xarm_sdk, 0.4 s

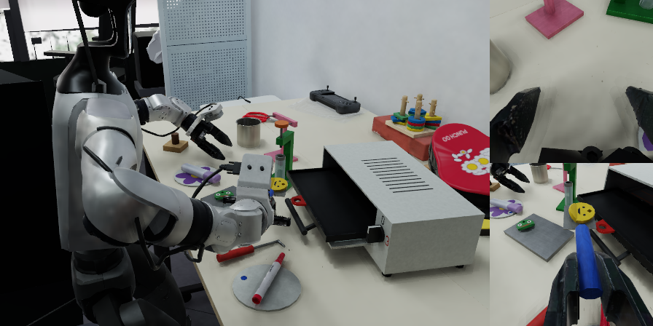R 248 -135 112, 52 79 -32, 84 -54 2, 15. L 305 293 32, 69 -43 -58, -53 -84 -1, 83. Camera -17 -776 510, 30 85 -42, 94 -33 0
right.set_servo_cartesian([247.9, -135.0, 112.0, 175.6, -71.6, 61.4])
right.set_gripper_position(154)
left.set_servo_cartesian([305.2, 292.5, 31.9, -179.5, -54.2, -32.7])
left.set_gripper_position(850)

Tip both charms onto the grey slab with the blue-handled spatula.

right.set_servo_cartesian([249.2, -136.1, 76.1, 178.1, -69.2, 76.5])
right.set_gripper_position(0)
left.set_servo_cartesian([305.3, 292.5, 32.0, -179.5, -54.2, -32.8])
